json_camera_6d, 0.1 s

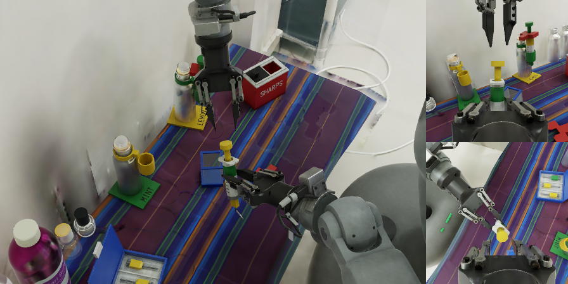R 24 -31 1096, 13 88 47, -99 9 10, 37. L 36 66 1145, -66 -25 71, 73 -40 55, 25. Camera 1068, 0 -62 -78
{"right": {"position": [0.024, -0.031, 1.096], "rotation": [-0.044, 0.473, -0.880, -0.991, 0.089, 0.098], "gripper": 0.037}, "left": {"position": [0.036, 0.066, 1.145], "rotation": [-0.148, -0.883, -0.446, 0.733, -0.400, 0.549], "gripper": 0.025}}

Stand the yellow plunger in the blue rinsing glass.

{"right": {"position": [0.023, -0.025, 1.099], "rotation": [-0.046, 0.475, -0.879, -0.991, 0.089, 0.100], "gripper": 0.038}, "left": {"position": [0.036, 0.067, 1.145], "rotation": [-0.148, -0.883, -0.446, 0.733, -0.401, 0.550], "gripper": 0.000}}
